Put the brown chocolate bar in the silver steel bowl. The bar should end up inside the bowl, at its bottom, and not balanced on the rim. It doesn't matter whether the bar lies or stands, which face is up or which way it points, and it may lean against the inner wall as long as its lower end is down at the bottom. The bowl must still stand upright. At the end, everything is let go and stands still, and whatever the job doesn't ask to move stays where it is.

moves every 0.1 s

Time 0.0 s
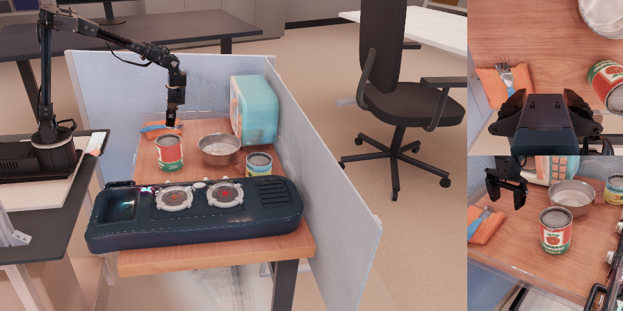C533 R458617470488599502489497599056

R511500495499484496460
R524498492499468491460
R536498486499463490460
R545497484499464489476
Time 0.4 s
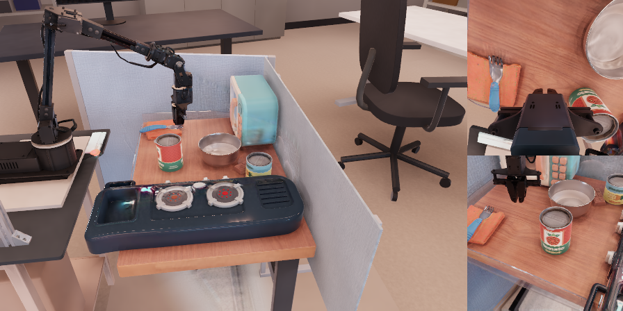C533 R466617466495600498446500584004

R551498480499465488491
R554499478499465488500
R556499475499465489500
R556499475499465489500
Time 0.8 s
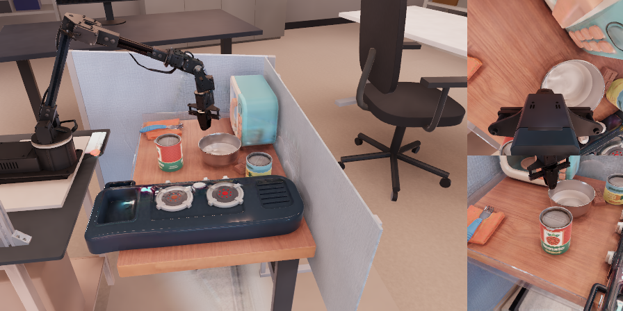C533 R487617458510599500410510543000

R556501477499466489500
R556503478499466489500
R553508483500465489500
R548512486500465490500
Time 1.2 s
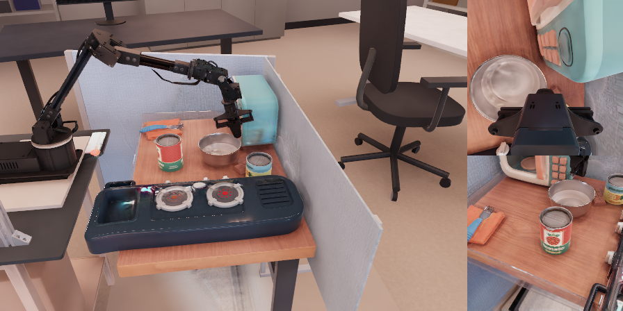C533 R508618451524597509404525490000

R539515490499466491500
R532515493499465492500
R523512498499469493500
R517511499499474493500
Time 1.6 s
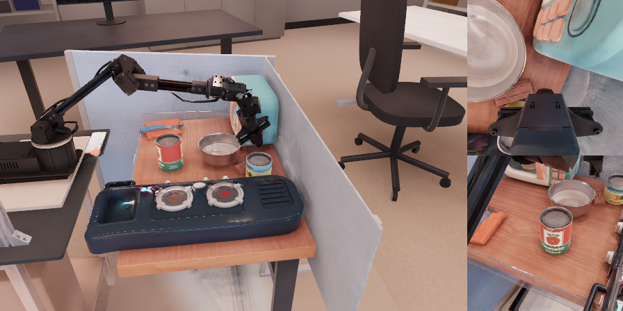C533 R520623448528594521423535446000

R509505501500486496500
R504501502501497499500
R501497502
R501496504
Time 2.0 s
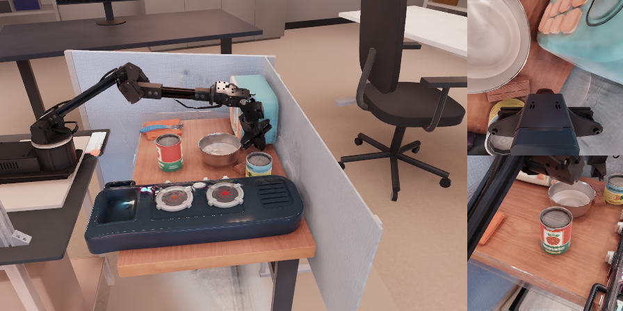C533 R521625448528593523428536441000

R501496503
R501496503
R501497503
R500497502
R501498502
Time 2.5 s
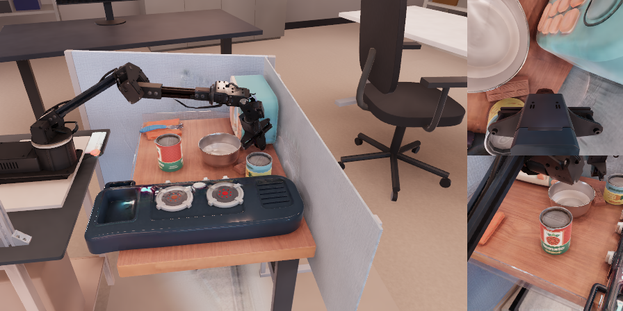C533 R521624448528593523428536441000

R500499502
hold
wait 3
R501511501
R501522500
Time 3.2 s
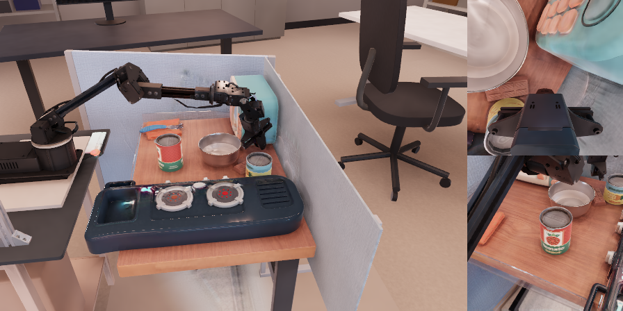C533 R522625448529593523428537441000

R500526501
R499527500
R499519499
R498513497
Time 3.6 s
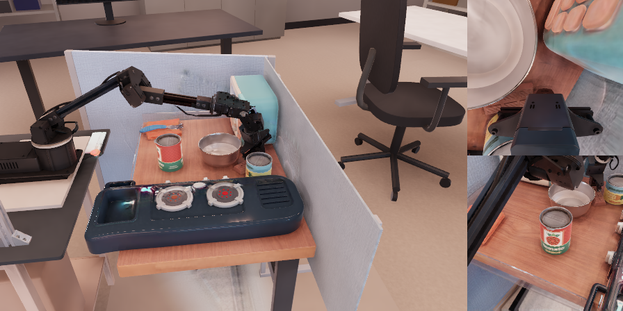C533 R521633448528593524427536441000

R494508495498500502500
R491504494497500503500
R488501490496500503500
R485500485494500504500
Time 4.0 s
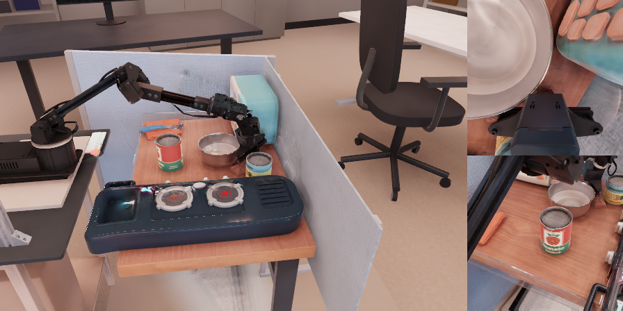C533 R517635447522595521426531440000

R483499481494498505500
R482500479494495505500
R481500477494494505500
R481499478494493504500
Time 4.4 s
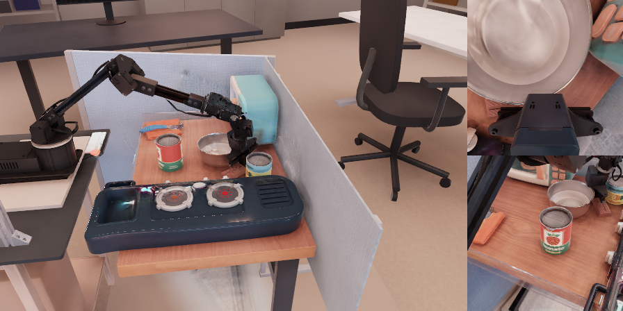C533 R510635441515598516429522433000

R482500480495493504500
R484499481495494504500
R491499487496497503500
R496500493
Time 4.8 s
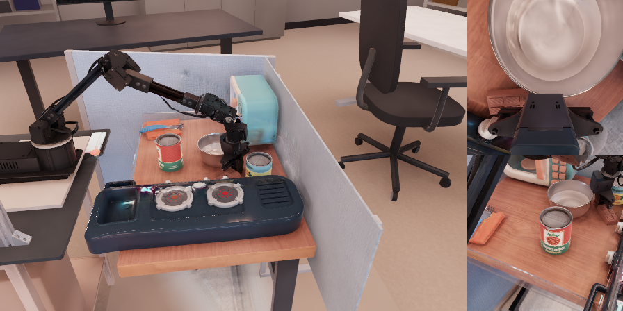C533 R506635436511599512433516428000

R499500496
R499500497
R499500497
R499500497
hold
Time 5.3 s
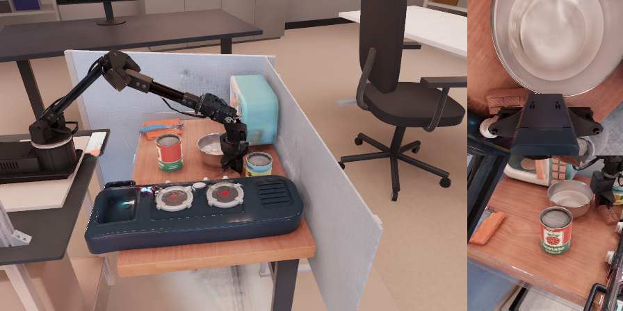C533 R505635435510599512433515428000

hold
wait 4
R500487499500502500500
R500475500500503500500
R498469496501516501540
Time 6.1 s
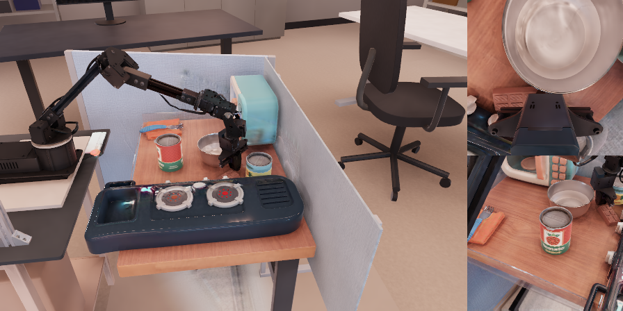C533 R504631435507599511429513431005

R495470492501530502540
R492477487500538503540
R489483485501542503526
R488492485501544505513
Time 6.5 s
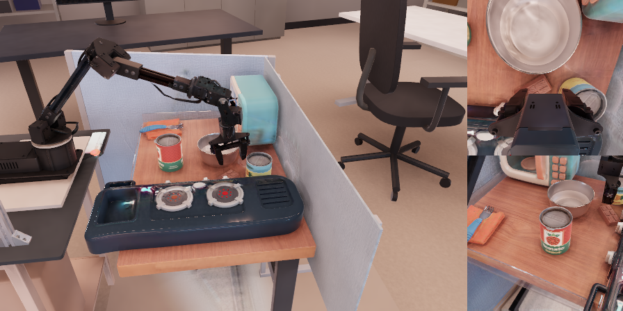C533 R502623429508599507403510479053

R490497487501545505505
R493501491501544505500
R495505496501543505500
R498507499501536504500
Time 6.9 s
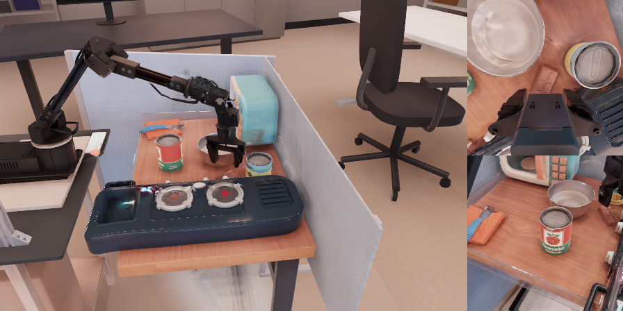C533 R499622425505600504409503542055

R499510500501530504500
R500508501501516503500
R500507501500504502500
R501503501
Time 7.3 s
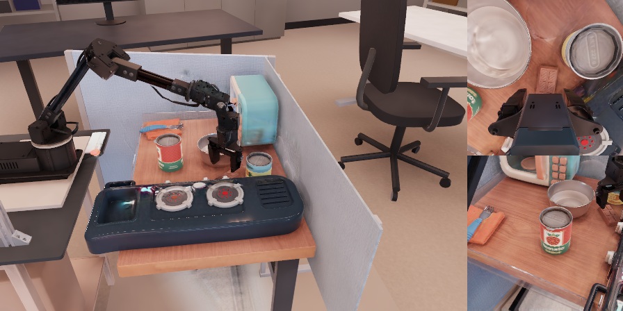C533 R498625425502600504419500558055

R500502500
R500502501
R501502502
R501502501
hold
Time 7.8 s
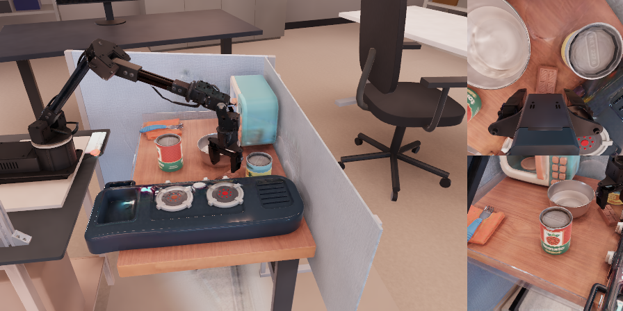C533 R498625425502600504419499559055

hold
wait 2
R501510500
R502520501
R500526501
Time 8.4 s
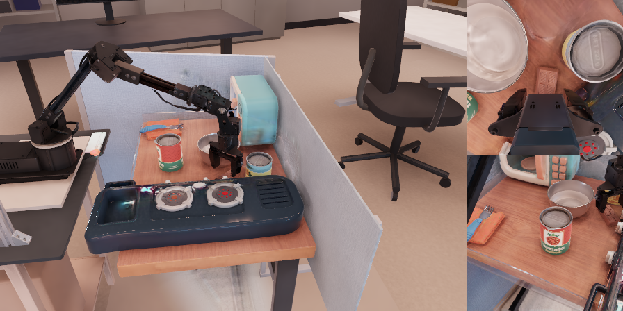C533 R499629425502600504419499559055

R500527501
R500519500
R499514501
R500507500
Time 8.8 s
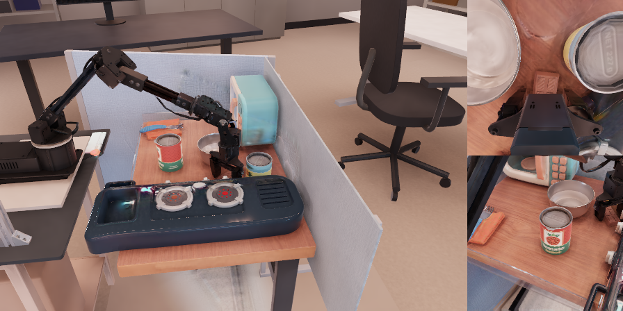C533 R499635425501600504420499559055

R500503501
R500501500501500499460
R500501500501500499460
R500502500500500499460
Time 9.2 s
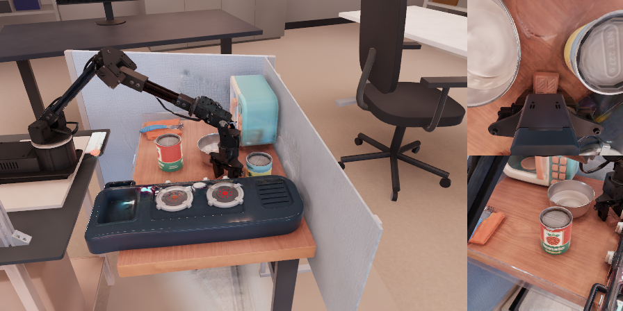C533 R499636425501600504420499559035

R500501502500500499466
R500500500500500500466
R500500500500500500466
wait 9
R500493502
R500486503
R500474503
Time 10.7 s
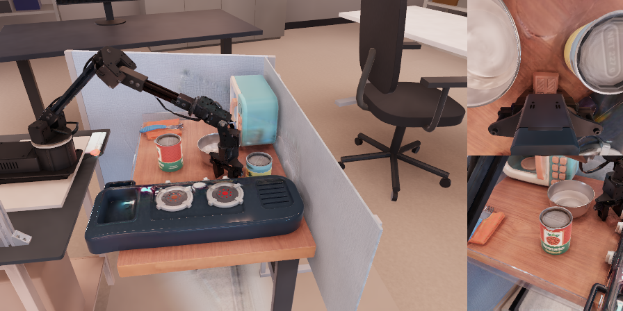C533 R498635425501600504420499560035

R500465502
R499454511
R497450520
R494462536
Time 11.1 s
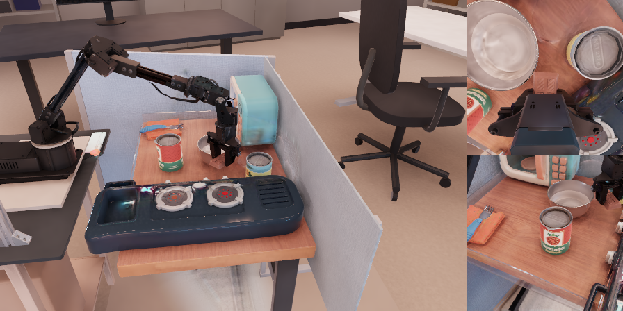C533 R497621429501600504421498561035

R491478549
R490491548
R491499543500497500490
R495501530
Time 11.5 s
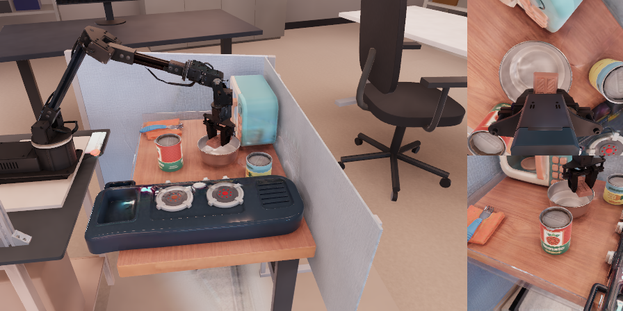C533 R494619445500600504420498560034

R497501521
R499499511
R500496505
R500496502
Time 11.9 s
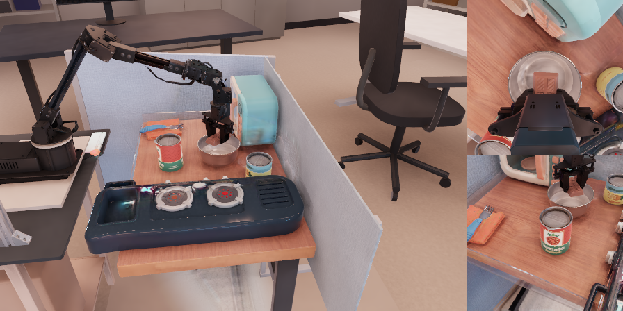C533 R493620449500600504420498559034

R501496501
R501496501
R501496501
R501496501
R501497500
hold
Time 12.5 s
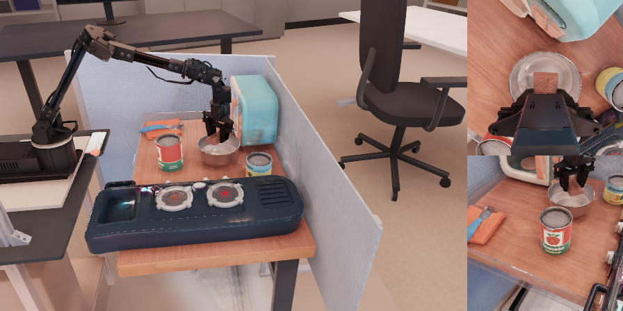C533 R493619449501600504420498560034

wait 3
R500512500
R500525501
R499532502
R498536502
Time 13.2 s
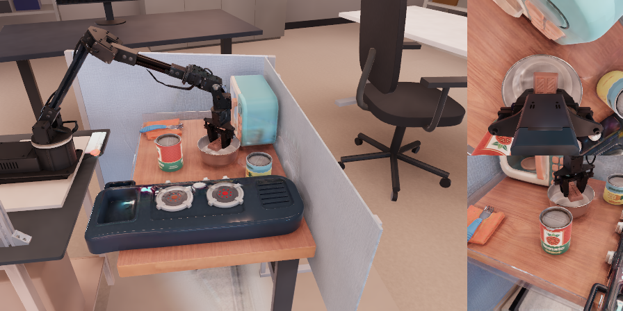C533 R494626450504600504420501560034

R498530501
R498522501
R498514501
R498507501
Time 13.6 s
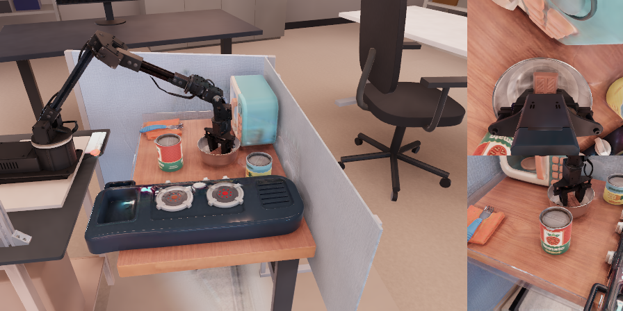C533 R494632450503600504420500560034

R499505500
R499505500
R499504501
R499504500
R499504500
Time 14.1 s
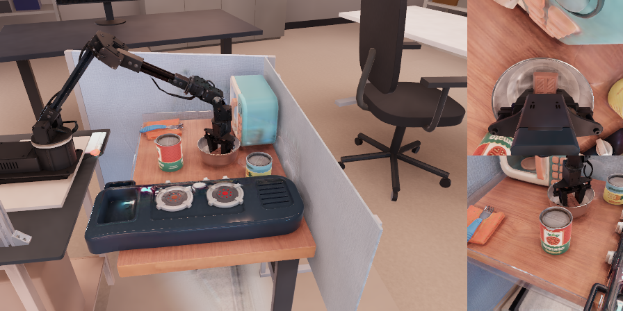C533 R494632450502600504420499560034

hold
hold
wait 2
R500500500500500500522
R500500500500500500522
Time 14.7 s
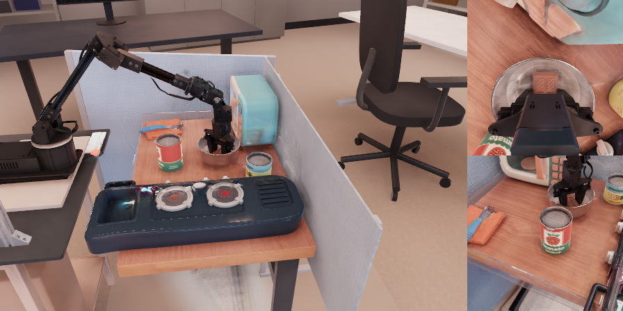C533 R494633450502600504420499560044

R499500500500500500519
hold
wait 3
R500489500
R500478500
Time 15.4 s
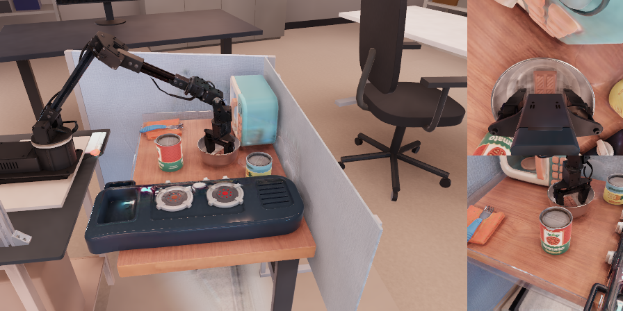C533 R493632450502600504420499560054

R501461500
R501448500
R503449500
R502457500
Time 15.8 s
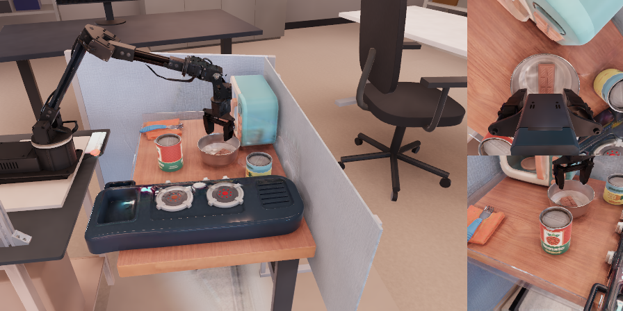C533 R493616450501600504419498559054

R500476499
R500490499
R499496499
R499497499
R500496499
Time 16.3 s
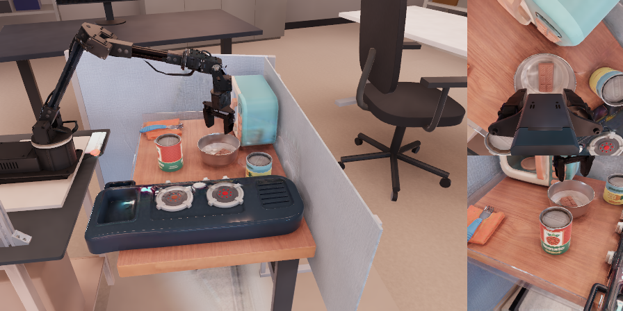C533 R494612450502600504419499559054

R499497498
R500496499
hold
hold
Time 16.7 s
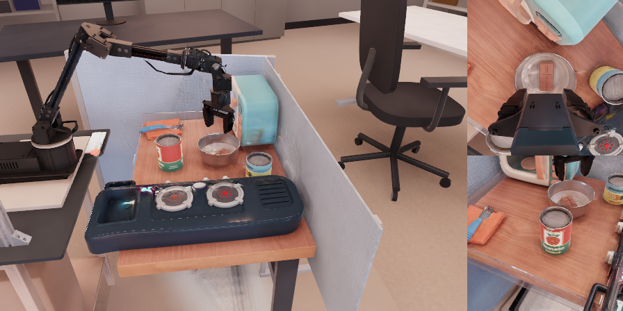C533 R493612450502600504419499559054

hold
hold
hold
hold
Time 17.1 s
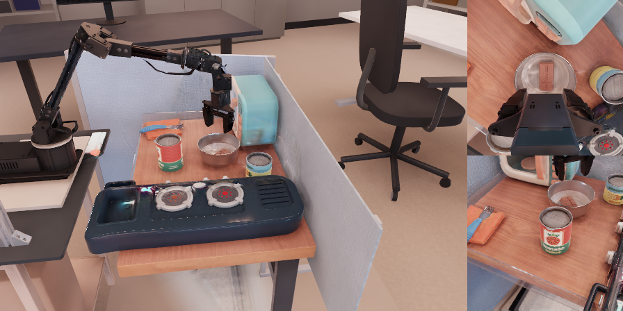C533 R493612450502600504420499559054

hold
hold
hold
hold
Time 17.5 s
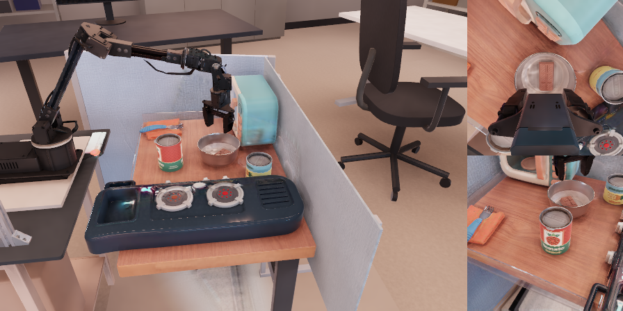C533 R493612450502600504420499559054

hold
hold
hold
hold
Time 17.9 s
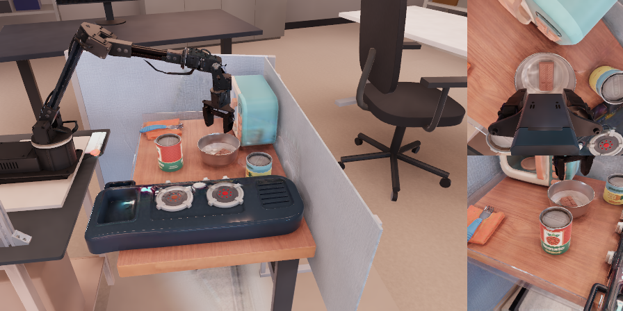C533 R493612450502600504420499559054

done
